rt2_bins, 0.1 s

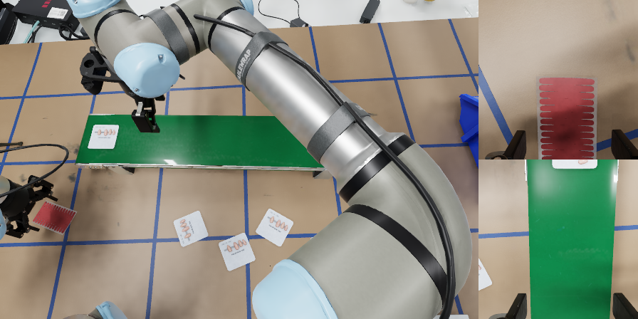R 560 189 211, -1 1 -100, 100 -6 -1, 82. L 383 523 42, 0 0 -100, 93 -36 0, 79. Camera 173 -22 811, 41 4 -91, -2 -100 -5

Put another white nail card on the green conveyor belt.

0 124 129 123 128 128 131 14 128 128 128 128 128 128 25
